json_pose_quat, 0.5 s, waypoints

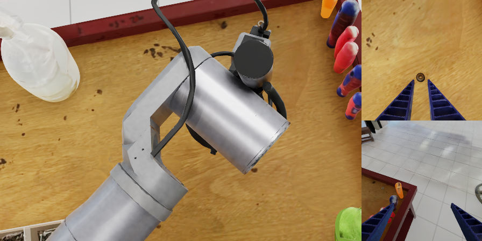R 441 -211 178, 81 14 -57, 18 -98 2, 103. L 385 83 21, 21 -18 -96, -65 -76 0, 27. Camera 199 157 733, 29 1 -96, -32 -94 -11
{"right": {"position": [0.441, -0.211, 0.178], "rotation": [0.034, -0.882, -0.083, -0.462], "gripper": 0.103}, "left": {"position": [0.385, 0.083, 0.021], "rotation": [0.048, 0.930, -0.340, 0.131], "gripper": 0.027}}

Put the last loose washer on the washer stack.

{"left": {"position": [0.437, 0.221, 0.032], "rotation": [0.047, 0.931, -0.338, 0.132], "gripper": 0.026}}
